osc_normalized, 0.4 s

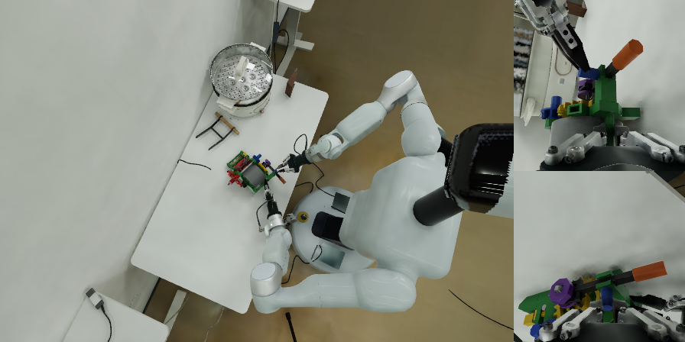R 415 -98 80, 58 42 -70, -57 82 1, 13. L 446 -34 45, 53 -78 -33, -34 16 -93, 10. Camera 390 213 1336, 9 -21 -97, -93 -37 0

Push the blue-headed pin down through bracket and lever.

[-0.002, 0.001, -0.002, -0.003, 0.002, 0.000, 0.34, 0.000, 0.000, 0.000, 0.000, 0.000, 0.000, 0.44]
